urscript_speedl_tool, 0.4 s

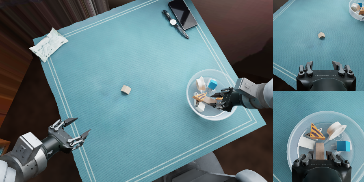R 322 736 132, -27 96 13, 43 0 90, 35. L -180 603 24, 35 83 44, 78 0 -63, 59. Camera 764, 0 97 23, 100 -1 0

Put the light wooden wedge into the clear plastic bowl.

speedl(in_tool([0.055, -0.007, -0.110, 0.01, 0.01, 0.00]), a=5) # right
rq_move(169) # right
speedl(in_tool([0.000, 0.000, 0.000, 0.00, 0.00, 0.00]), a=5) # left
rq_move(106) # left
